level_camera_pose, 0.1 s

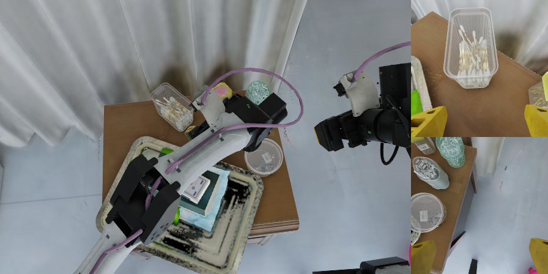R 269 637 316, -21 85 48, 92 0 40, 87. L -17 754 383, -53 64 56, 71 -3 71, 73. Camera 847, -2 91 41, 100 2 0
R567659329479585548592500540087 L496689346447564556571497571073

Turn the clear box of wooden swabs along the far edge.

R567659329479585548592500540086 L493686345442560555569500573074
